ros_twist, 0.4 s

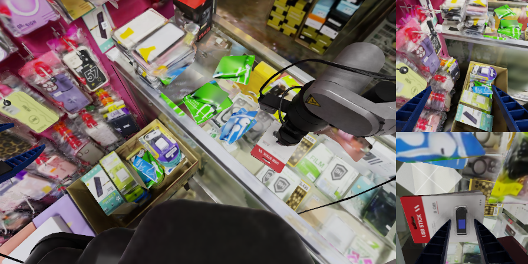R 376 -235 36, 9 -5 -99, 84 -53 10, 39. L 238 411 164, 74 -33 -59, -40 -92 1, 102. Camera 128 -6 587, 38 5 -92, 12 -99 0

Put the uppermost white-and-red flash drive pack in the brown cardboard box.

right_twist: {linear: {x: 0.002, y: 0.001, z: -0.010}, angular: {x: 0.00, y: -0.01, z: 0.00}}
right_gripper: {position: 0.000}
left_twist: {linear: {x: 0.000, y: 0.000, z: 0.000}, angular: {x: 0.00, y: 0.00, z: 0.00}}
left_gripper: {position: 0.102}
